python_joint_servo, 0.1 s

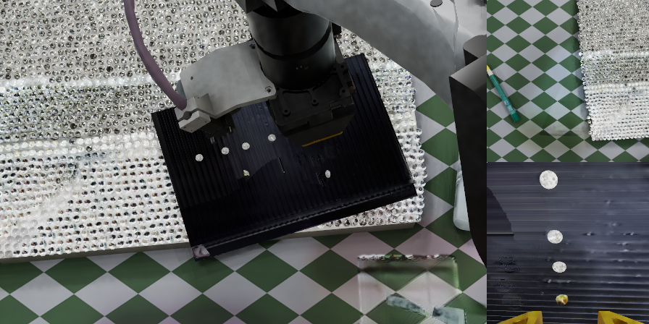R joints 33 120 92 -67 7 -73, 326 -40 60, -1 -15 -99, 96 29 -5, 25. L joints 14 76 97 -84 6 11, 267 279 318, 46 2 -89, 2 -100 -1, 94. Camera 8 5 718, 38 1 -93, 0 -100 -1
right.servo_j([0.578, 2.097, 1.605, -1.168, 0.124, -1.281])
right.gripper.move(0.025)
left.servo_j([0.242, 1.325, 1.687, -1.470, 0.101, 0.200])
left.gripper.move(0.094)

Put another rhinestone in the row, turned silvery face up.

right.servo_j([0.446, 1.994, 1.538, -1.121, -0.116, -1.432])
right.gripper.move(0.020)
